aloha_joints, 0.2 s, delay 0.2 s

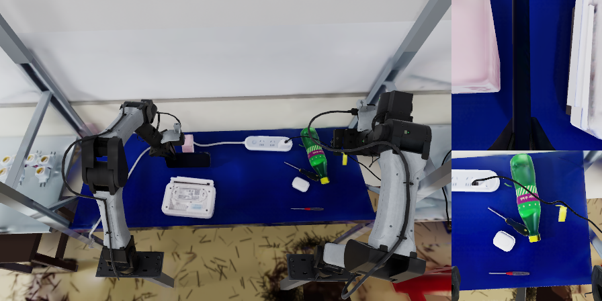R joints -12 77 99 -84 -7 -10, 278 -351 319, 48 2 -88, 0 -100 -2, 97. L joints -4 124 98 -74 31 84, 371 198 79, -18 -51 -84, -98 -3 22, 10. Camera -132 -18 972, 51 2 -86, 2 -100 -1
[-0.067, 2.162, 1.713, -1.287, 0.541, 1.460, 0.10, -0.216, 1.350, 1.735, -1.467, -0.120, -0.183, 0.99]

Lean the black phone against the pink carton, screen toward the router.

[-0.059, 2.195, 1.708, -1.240, 0.538, 1.464, 0.00, -0.216, 1.350, 1.735, -1.467, -0.120, -0.183, 1.00]
